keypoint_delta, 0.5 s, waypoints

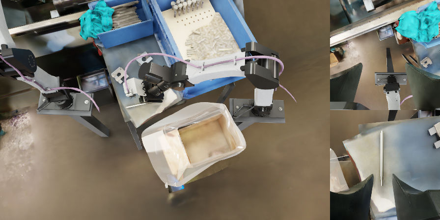R -75 964 309, -62 78 -13, -24 -3 97, 37. L -455 715 581, 1 88 47, 100 1 -3, 87. Camera 1024, 0 97 26, 100 0 0

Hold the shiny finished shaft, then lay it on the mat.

R494536499519511497519514506 L500500500
